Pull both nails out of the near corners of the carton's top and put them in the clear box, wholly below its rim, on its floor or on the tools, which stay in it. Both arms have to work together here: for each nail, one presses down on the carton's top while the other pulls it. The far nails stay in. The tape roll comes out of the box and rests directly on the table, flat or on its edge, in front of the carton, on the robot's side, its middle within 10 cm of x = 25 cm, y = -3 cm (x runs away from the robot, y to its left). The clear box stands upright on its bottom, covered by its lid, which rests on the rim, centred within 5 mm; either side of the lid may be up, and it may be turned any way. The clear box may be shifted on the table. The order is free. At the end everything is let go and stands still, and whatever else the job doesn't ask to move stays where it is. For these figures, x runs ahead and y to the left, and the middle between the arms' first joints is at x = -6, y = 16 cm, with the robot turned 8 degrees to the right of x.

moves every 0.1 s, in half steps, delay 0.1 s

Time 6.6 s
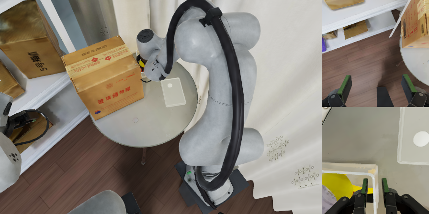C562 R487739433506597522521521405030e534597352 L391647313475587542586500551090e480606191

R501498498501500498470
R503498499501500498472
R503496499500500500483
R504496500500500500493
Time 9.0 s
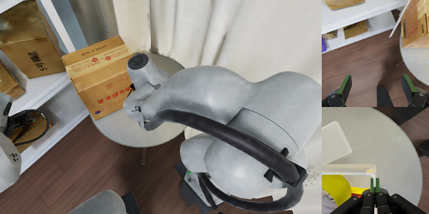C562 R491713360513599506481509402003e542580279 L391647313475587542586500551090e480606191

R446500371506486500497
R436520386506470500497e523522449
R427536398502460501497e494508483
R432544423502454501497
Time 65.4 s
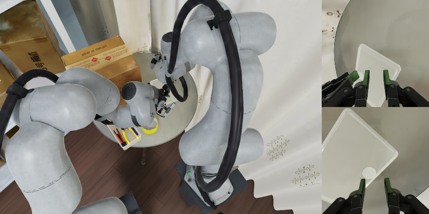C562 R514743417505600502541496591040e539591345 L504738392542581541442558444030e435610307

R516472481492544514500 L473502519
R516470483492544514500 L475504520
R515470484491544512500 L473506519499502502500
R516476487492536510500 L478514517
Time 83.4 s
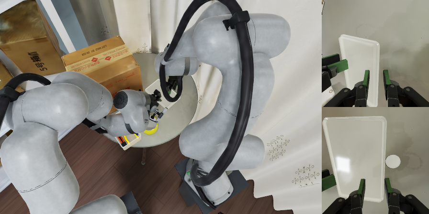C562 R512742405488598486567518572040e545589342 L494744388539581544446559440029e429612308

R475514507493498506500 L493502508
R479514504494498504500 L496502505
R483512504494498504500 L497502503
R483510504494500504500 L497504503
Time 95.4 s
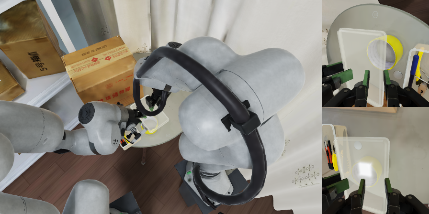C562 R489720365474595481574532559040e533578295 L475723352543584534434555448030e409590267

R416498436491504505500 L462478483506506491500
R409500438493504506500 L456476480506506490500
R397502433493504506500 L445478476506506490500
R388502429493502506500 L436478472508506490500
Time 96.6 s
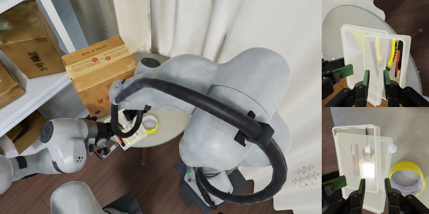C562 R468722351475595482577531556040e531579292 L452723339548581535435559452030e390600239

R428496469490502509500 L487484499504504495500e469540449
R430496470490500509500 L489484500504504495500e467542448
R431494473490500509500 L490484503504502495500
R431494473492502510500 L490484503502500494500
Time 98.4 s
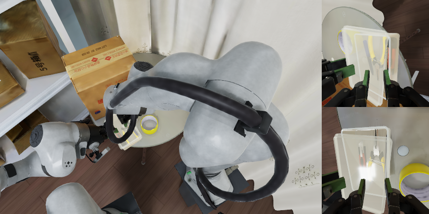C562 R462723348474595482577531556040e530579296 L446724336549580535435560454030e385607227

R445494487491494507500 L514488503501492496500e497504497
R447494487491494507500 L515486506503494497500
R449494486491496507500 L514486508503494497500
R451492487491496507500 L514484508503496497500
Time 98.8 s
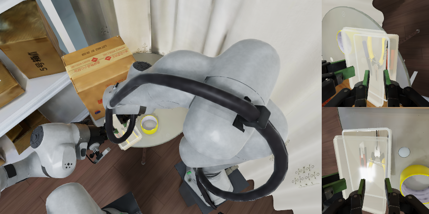C562 R461724348474595482576531556040e530579297 L446724335549580535435560453030e385607227

R452492485491498507500 L514484508
R452492485491498507500 L516484509
R452492485491498507500 L516484509
R452492485491498507500 L516484509
R448500496491498507500 L512492518
R444506506491498507500 L509500525
R442508509491498507500 L508504529
R444512510490498509500 L507508531
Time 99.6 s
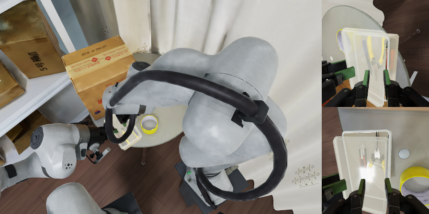C562 R461724349475595483576531557040e530579299 L446725336549580536436561453030e384608228

R445514508490498509500 L507508531
R447512504490498509500 L508508529
R448508501491498507500 L509504525
R449508499491498507500 L511504522
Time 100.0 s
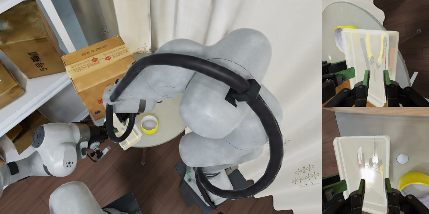C562 R460727351474595482576531557040e529579307 L446728338550579536437561452030e382609233

R450510495491498507500 L512506520e491506533
R451512493491498507500 L512508518e491508533
R452508491489500506500 L513502516
R452504491488500508500 L513500516
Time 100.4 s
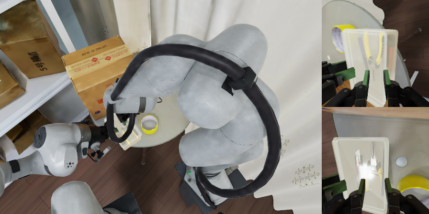C562 R460729352475595483576531558040e529580310 L445730339549579537436561453030e381610235

R450498491488500508500 L511498515
R450496491490500509500 L512496513
R451496489491498507500 L512496513
R451496489491498507500 L512496513
R451496489491498507500 L512496513
R451496489491498507500 L512496513
R459500490491498507500 L505496509
R465502490491500507500 L499496504
R469504492491500507500 L494496500
R469504492491500507500 L494496500
R475504492491498507500 L491496496
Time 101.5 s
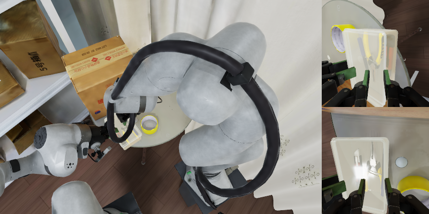C562 R460730352475595482576531557040e528580312 L445730339549579537437561453030e381610235

R481506494491498507500 L486496492
R484506496491498507500 L483496489
R488506497493498508500 L482496486
R488506497493498508500 L483496489e493522452
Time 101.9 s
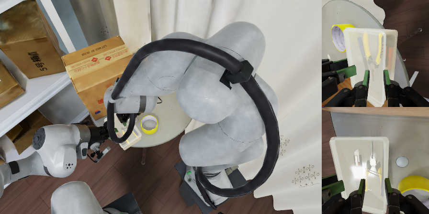C562 R460730352475595481576531557040e528580312 L444730338550578537438562453030e380612233

R488506497493498508500 L487494490e495518459
R490506498493498508500 L490494494
R490506498493498508500 L491494496
R490506498493498508500 L491496496
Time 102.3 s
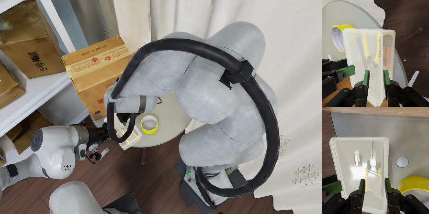C562 R460730352474595481576532557040e528580313 L444729338550578538437563454030e379613230

R490506498493498506500 L489498496
R490506498493498506500 L489498496
R488504497493498506500 L490498498
R488504497494498504500 L494500500
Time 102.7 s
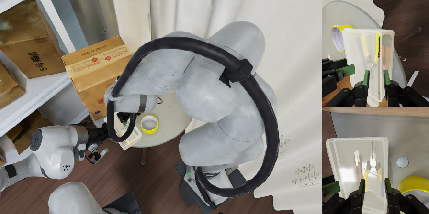C562 R460730352473594481576533556040e528580313 L443729337550579537437562453030e380614228

R488502497494498504500
R488502497494498504500
R488502497494498504500
R497502501494498504500 L496500499
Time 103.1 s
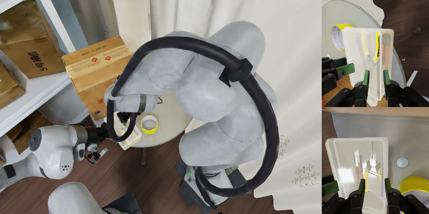C562 R460730352473594480576533556040e529580313 L443729337549579537437562453030e380614227

R504500506494498504500 L494498498
R518482509495498502500 L491490494
R529464514498498499500 L490482492
R530446510 L497476497
R527434509506498496500 L507474499
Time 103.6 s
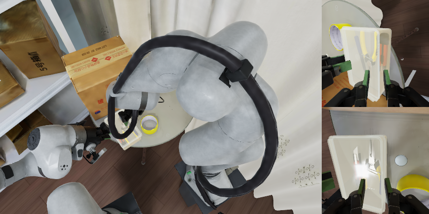C562 R462729352473593477575536555040e529580310 L441727337548580536436560452030e380614225

R524430505509498495500 L517476500e500510478
R523436503511500494500 L522480500e497510486
R522446500511502494500 L521484502
R520454499509504495500 L519486501
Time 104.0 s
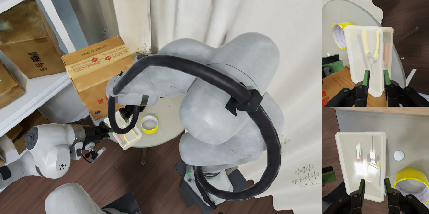C562 R464723352474594478574534557040e530579301 L441725337548580536436560452030e381615222

R516460498507504494500 L517488500
R513462499506504496500 L515488500
R511464500506504496500 L515488500e496510490
R511464500504504495500 L513488499e496512488
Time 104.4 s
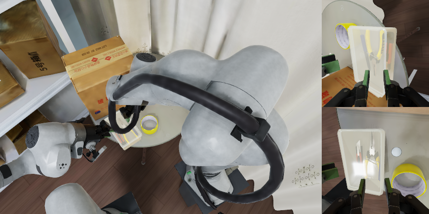C562 R465719352476595480575532558040e531579293 L443724337549580536436561452030e380615221

R511470500503504497500 L513490499
R509476499503504497500 L511492500
R508482501503504497500 L509494499
R506484500 L509496499
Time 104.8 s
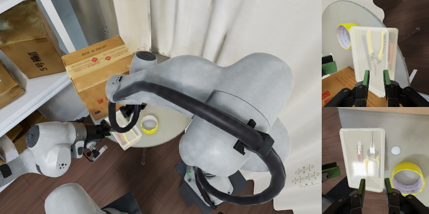C562 R466717352476595480575531558040e532579289 L443723337549579536437561452030e380616221

R506486500 L509496499
R506486500 L507496499
R506486502 L507496499
R504490501 L505498498
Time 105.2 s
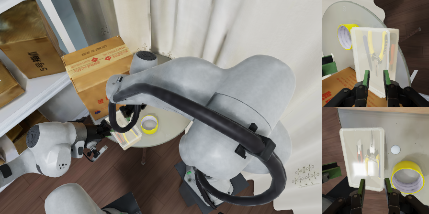C562 R466716352476595481576531557040e532579288 L444723337549579537437561453030e380617220

R504494501
hold
hold
hold
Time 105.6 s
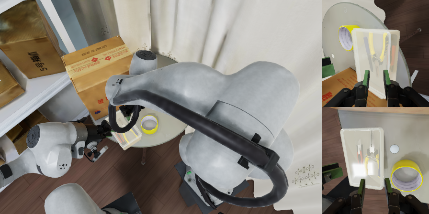C562 R466715352477596482576529557040e532580285 L444723337549579536437561453030e380617220

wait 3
R498502499
R496502499
R496502499
hold
hold
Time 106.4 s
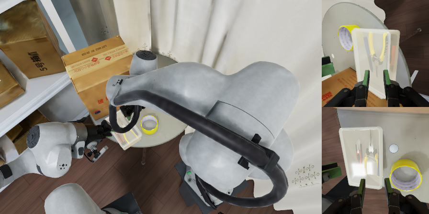C562 R467715352477596482576529557040e533580285 L444723337549579536437561453030e380617220

hold
R497500503
R497500503
R497498503
R497498503
R493528508494500510500
R489554511488500519500
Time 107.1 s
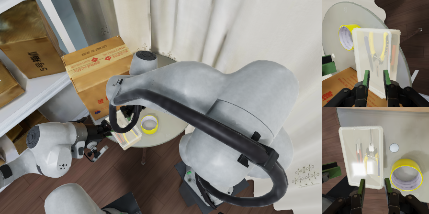C562 R467715352477596482577530557040e532580287 L444722337549579537437562453030e380617220

R487566512485500522500
R488574508486500520500
R489572506490500515500
R487554506494500510500
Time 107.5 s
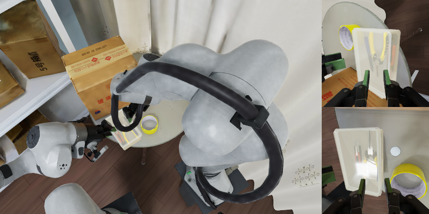C562 R467723352471593477575537555040e531579299 L444722337550579537437562453030e380617220

R482542501496500509500
R480532501500500506500
R482522501501500507500
R480514496502498505500
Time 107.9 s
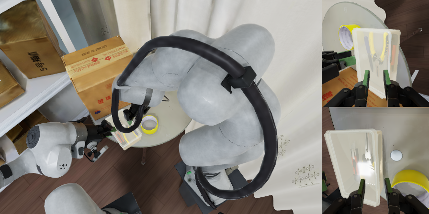C562 R465730352469591474574541553040e530579312 L444722337549579537437562453030e380617220

R478506491502498505500
R476502490505498504500
R477500488505498504500
R477500487
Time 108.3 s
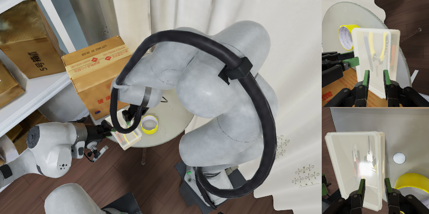C562 R463730352468591473573541554040e529580314 L444723337549579537437561453030e380617220

R477500487
R480502490
R486502492
R490502494
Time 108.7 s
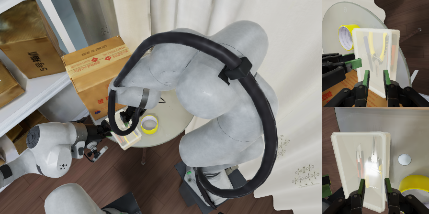C562 R461730350468591473573541555040e529580314 L444723337549579537437561453030e380616220

R491502494
R491500494
R491500494
R493500495
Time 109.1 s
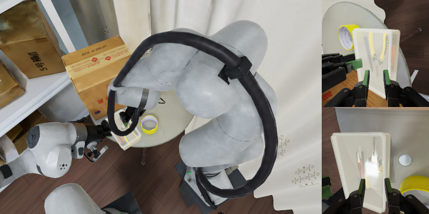C562 R460730350467591474573542554040e529580314 L444723337549579537437561453030e380616220

R497502497
hold
hold
R504502500
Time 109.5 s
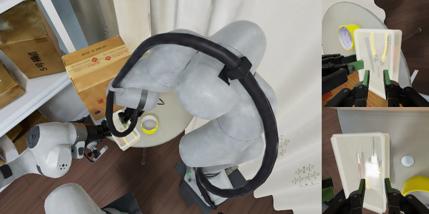C562 R460730350467591475573542554040e529580314 L444723337549579537437561453030e380616220

R504502500
R504502500
R504502500
R504500500
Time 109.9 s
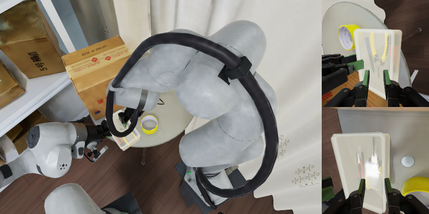C562 R460730350467591475573542555040e529580314 L444723337549579537437561453030e380616220

R504500500
R504500500
hold
hold
hold
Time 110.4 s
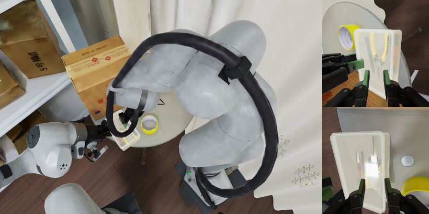C562 R460731350467591475573542555040e529580314 L444723337549579537437561453030e380616220

hold
R513494510
R526488517
R532460517504500495500
R535430514506500491500
R532400506510500487500
R533382503514500482500
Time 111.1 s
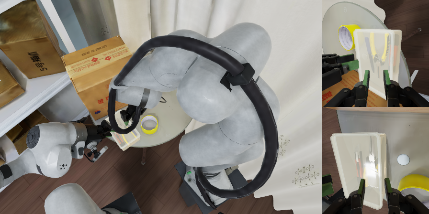C562 R462726352467591475572542555040e530579307 L444723337549579537437561453030e380616220

R533406498514502482500
R532438496510504485500
R530468495505504487500
R526488493502504490500
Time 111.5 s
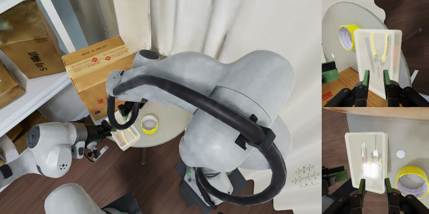C562 R463714352471593480574535558040e532579290 L444723337549579537437561453030e380616220

R519496495499504491500
R515498495499504493500
R510496497499502493500
R505494498
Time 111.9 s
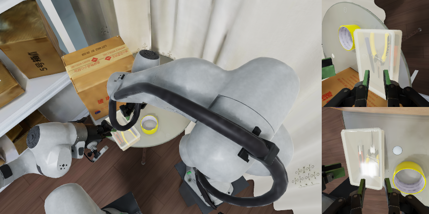C562 R466715352473594480575533557040e533579287 L444723337549579537437561453030e380616220

R500494500
R498496499
R497496501
hold
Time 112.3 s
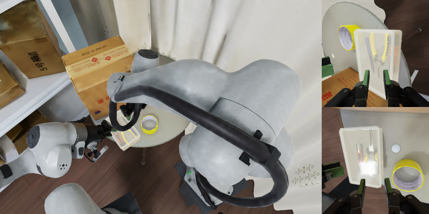C562 R466714352475595480576532557040e533579286 L444723337549579537437561453030e380616220

hold
hold
hold
hold
